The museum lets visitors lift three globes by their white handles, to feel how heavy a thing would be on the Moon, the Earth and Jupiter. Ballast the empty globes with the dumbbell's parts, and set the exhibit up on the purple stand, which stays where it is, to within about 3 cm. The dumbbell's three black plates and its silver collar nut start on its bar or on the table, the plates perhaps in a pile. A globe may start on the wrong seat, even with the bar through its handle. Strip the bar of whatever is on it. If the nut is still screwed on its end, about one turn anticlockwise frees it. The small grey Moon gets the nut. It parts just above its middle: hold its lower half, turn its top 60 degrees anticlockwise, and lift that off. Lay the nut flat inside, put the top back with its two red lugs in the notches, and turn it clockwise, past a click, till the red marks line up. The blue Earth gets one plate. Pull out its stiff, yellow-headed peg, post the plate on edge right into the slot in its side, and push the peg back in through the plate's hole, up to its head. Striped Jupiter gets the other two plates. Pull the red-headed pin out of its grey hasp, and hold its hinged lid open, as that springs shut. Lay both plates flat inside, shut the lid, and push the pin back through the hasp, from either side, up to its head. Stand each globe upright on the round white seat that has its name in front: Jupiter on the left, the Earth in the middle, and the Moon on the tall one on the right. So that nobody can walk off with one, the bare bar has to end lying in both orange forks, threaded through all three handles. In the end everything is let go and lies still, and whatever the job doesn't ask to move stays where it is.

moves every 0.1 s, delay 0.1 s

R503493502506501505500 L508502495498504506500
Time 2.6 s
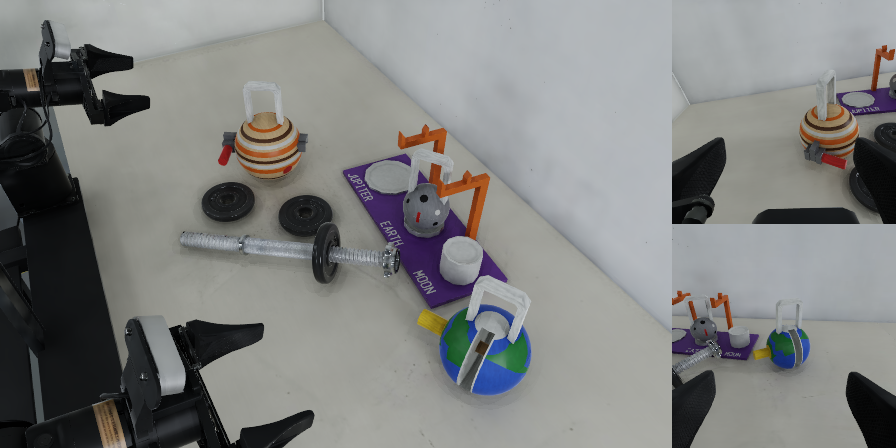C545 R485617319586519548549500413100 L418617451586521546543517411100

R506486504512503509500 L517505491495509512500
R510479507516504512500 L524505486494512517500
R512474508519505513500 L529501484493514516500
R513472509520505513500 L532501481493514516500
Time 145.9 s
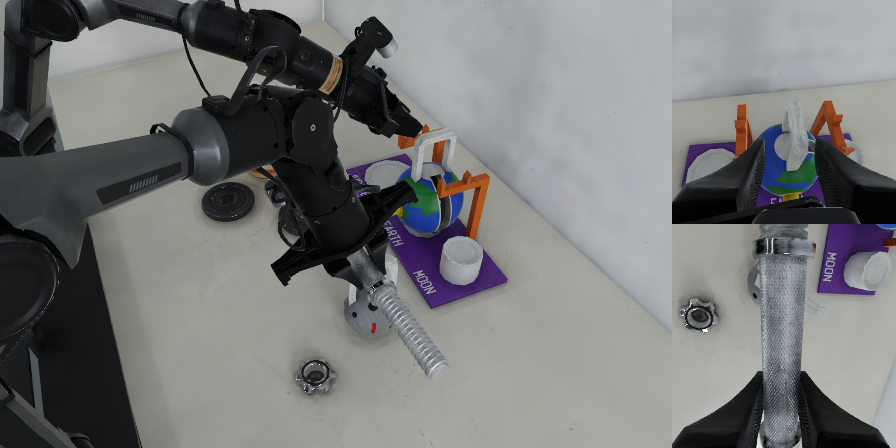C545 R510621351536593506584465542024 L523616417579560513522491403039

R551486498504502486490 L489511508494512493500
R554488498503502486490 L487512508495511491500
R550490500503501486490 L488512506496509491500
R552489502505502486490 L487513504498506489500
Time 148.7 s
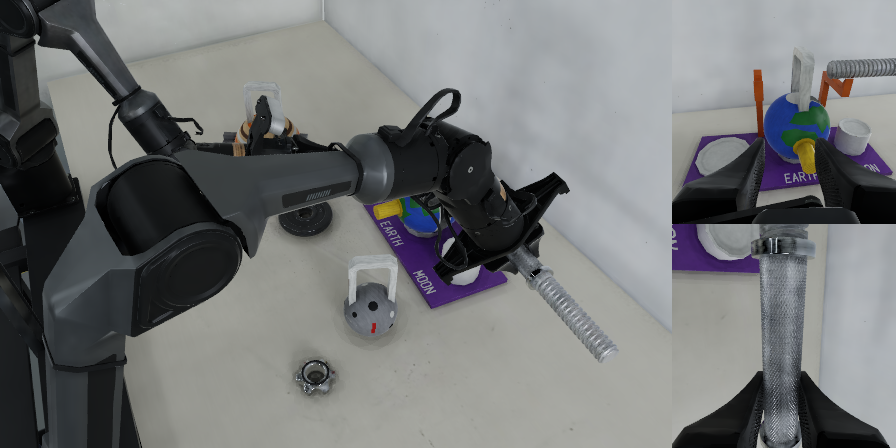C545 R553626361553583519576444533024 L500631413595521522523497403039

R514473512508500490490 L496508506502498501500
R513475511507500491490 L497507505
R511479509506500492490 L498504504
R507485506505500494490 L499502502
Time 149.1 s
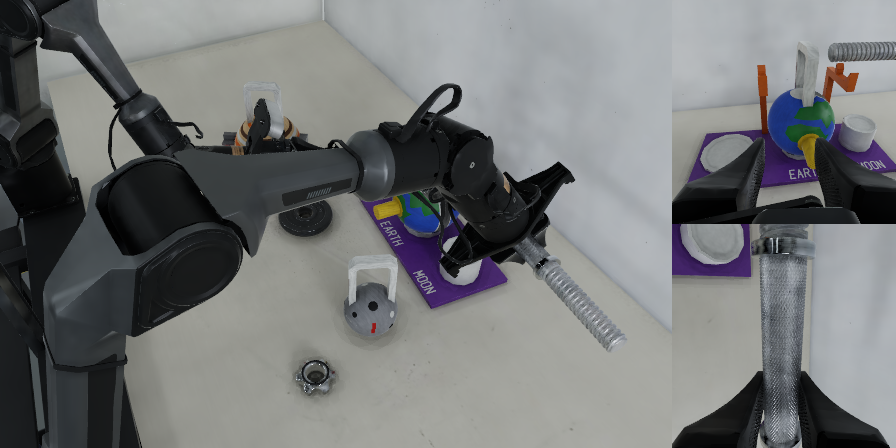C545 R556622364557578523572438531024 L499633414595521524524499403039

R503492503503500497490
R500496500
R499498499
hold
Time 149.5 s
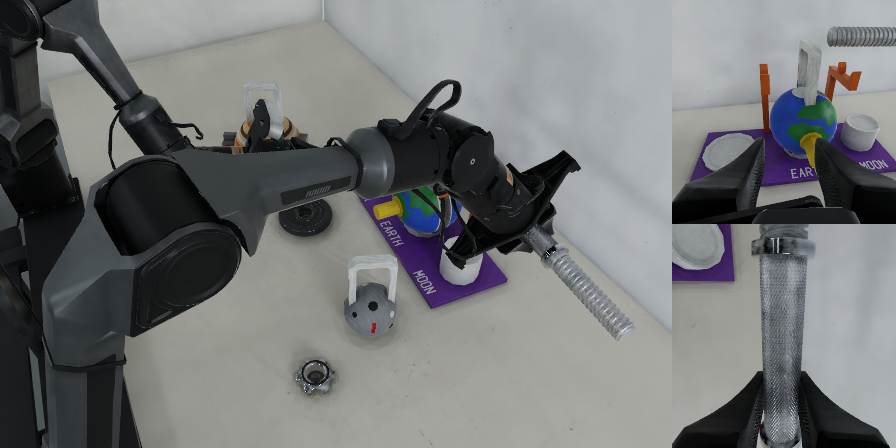C545 R557620365560576525570435529024 L499633415595521524525499403039

hold
hold
hold
hold
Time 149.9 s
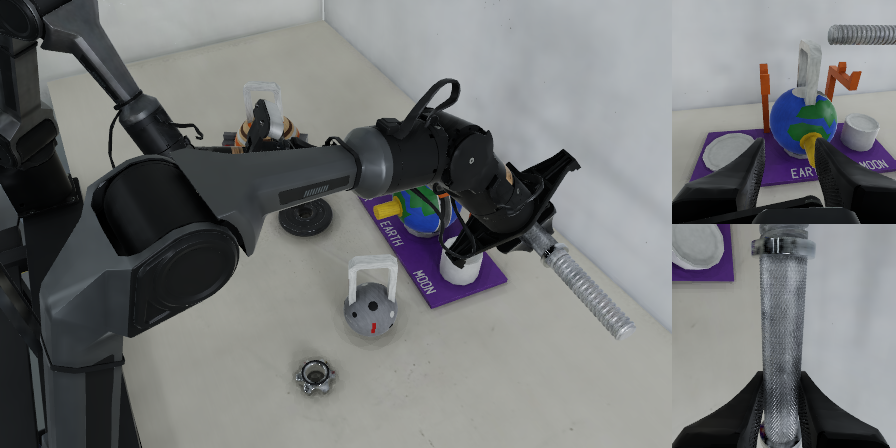C545 R557620365560576525570435529024 L499633415595521524525499403039

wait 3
R501507500
R501512500
R501516500
R501515500499499500490
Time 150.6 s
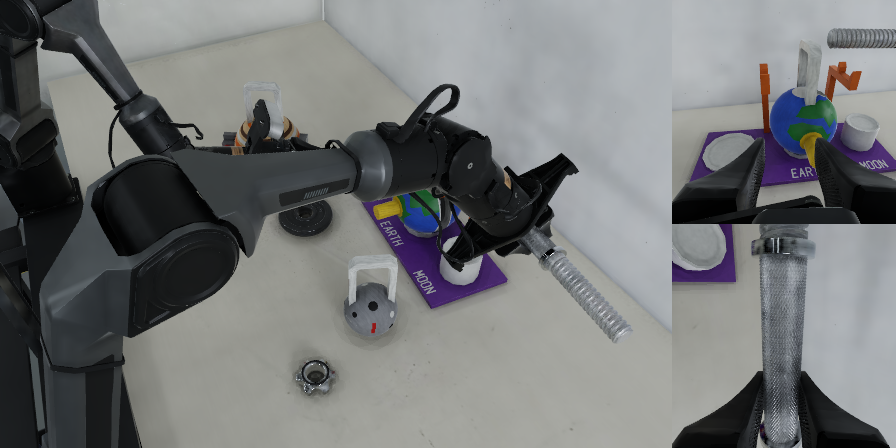C545 R556622365559576526571435529024 L499633415595521524525499403039

R502514500
R502513500
R503514500
R502515500
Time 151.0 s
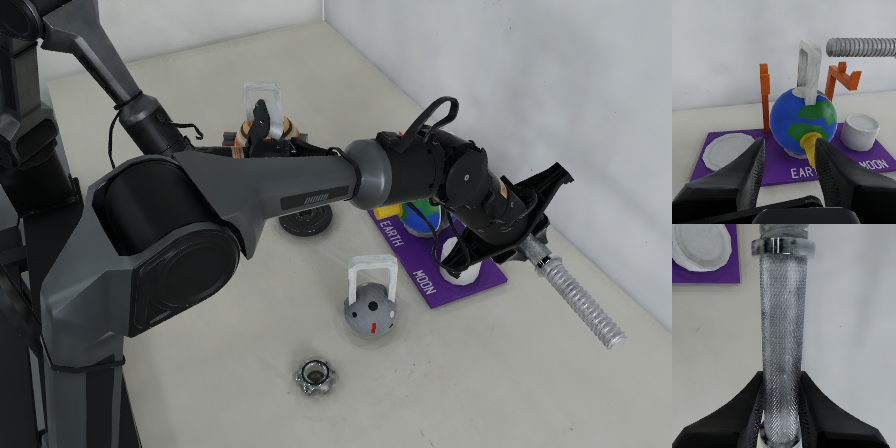C545 R556624365560576526570435529024 L499633415595521524525499403039

R502515500
R502513500
R502509500
R502507500
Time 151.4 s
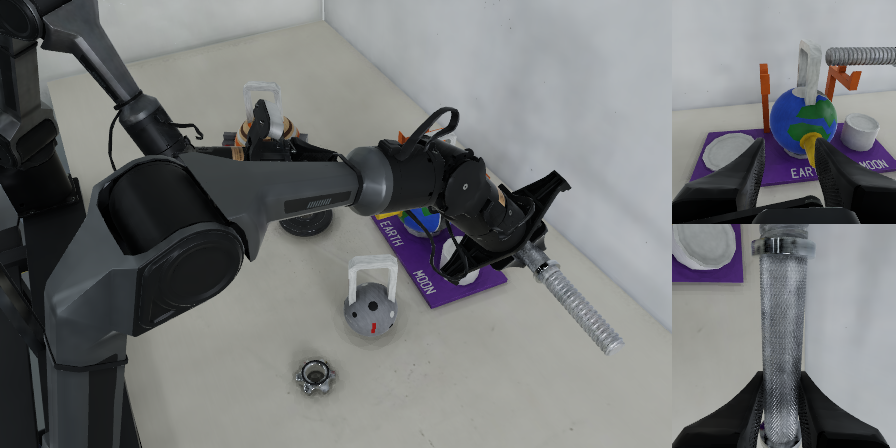C545 R556627364560576526570435529024 L499633415595521524525499403039

R502506500
R501506500
R501506500
R501506500
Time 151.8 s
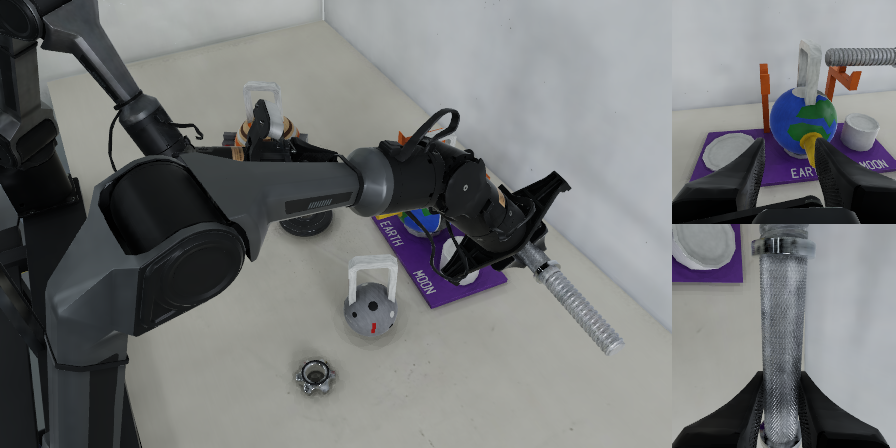C545 R557627365560576526570435529024 L499633415595521524525499403039

R500504500
R500502500
hold
hold
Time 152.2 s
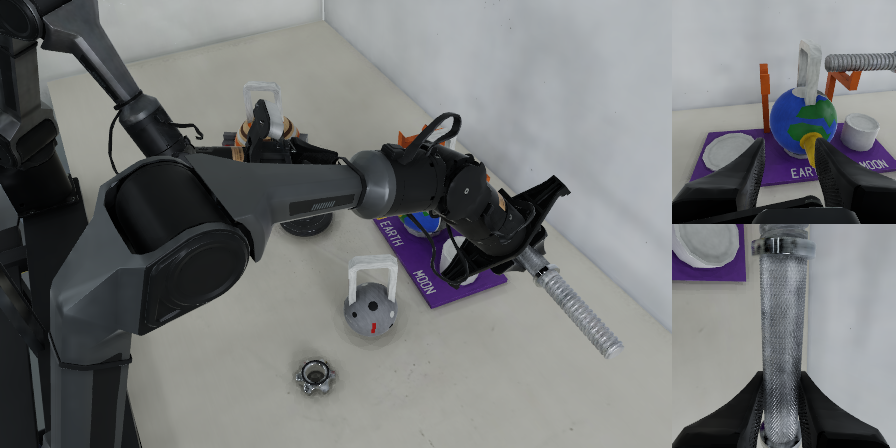C545 R557628364559576525570435530024 L499633415595521524525499403039

hold
R500500500
R500501500
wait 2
R496500510
R491500521
R488500529
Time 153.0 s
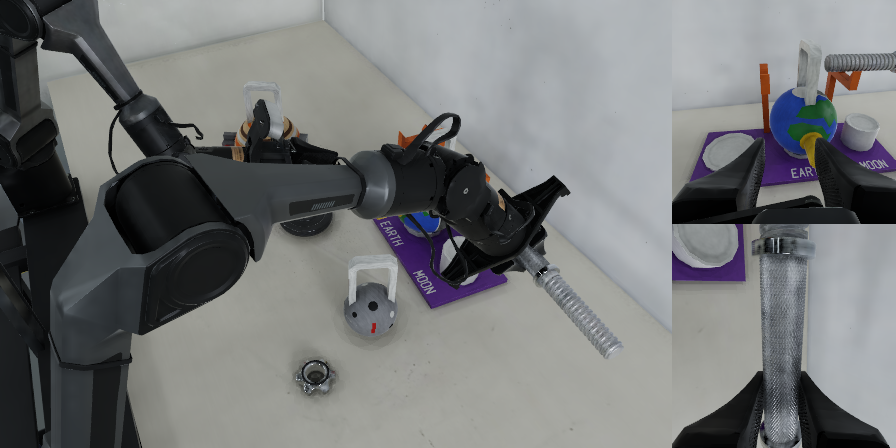C545 R556629365560576525570435529024 L499633415595521524525499403039

R485499534
R485498534
R486498531
R487498529
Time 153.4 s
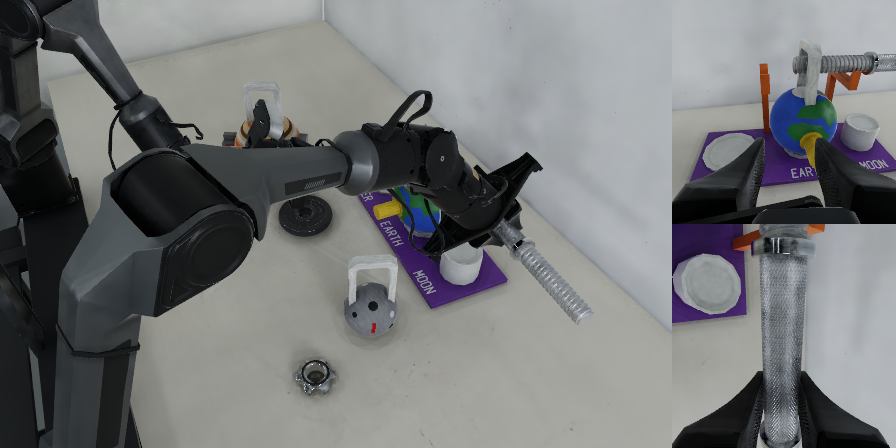C545 R552629377560576527569435530024 L499633415595521524525499403039

R488498526
R488498526
R487498526499501501490
R488498523
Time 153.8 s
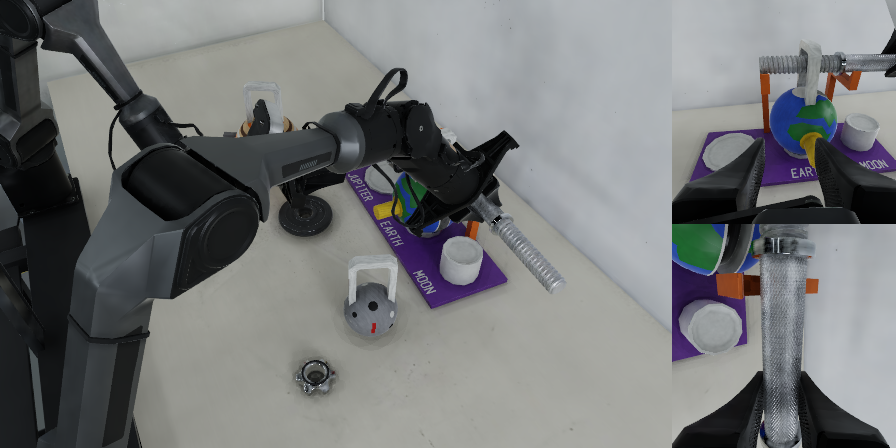C545 R547629389560576527570435529024 L499633415595521524525499403039

R490499519
R492499515
R494498511497501500490
R496498506497502500490
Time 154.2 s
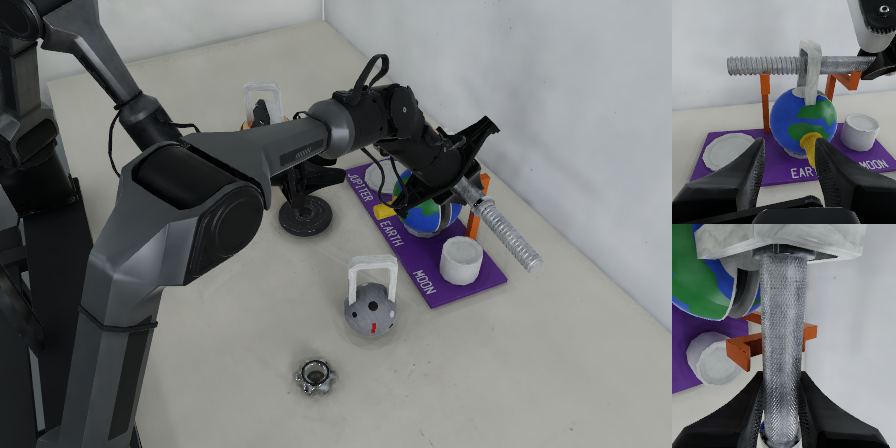C545 R544630397559576528570435529024 L499633415595521524525499403039

R498501500496502500490
R500503495496502500490
R500505495496501500490
R500506494496501500490
